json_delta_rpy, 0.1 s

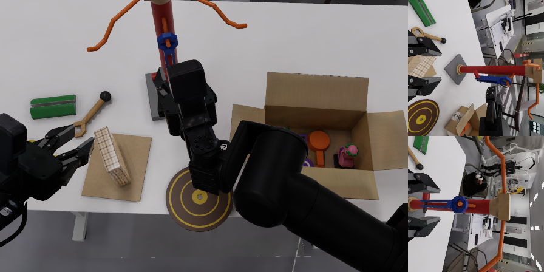R 519 116 259, 89 34 -31, 36 -93 3, 43. L 391 278 221, 77 -39 -50, -45 -89 0, 37. Camera 137 33 861, 40 4 -91, 9 -100 0

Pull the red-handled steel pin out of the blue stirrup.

{"right": {"position": {"x": 1.0, "y": 0.6, "z": 0.3}}, "left": {"grip": 0.34}}
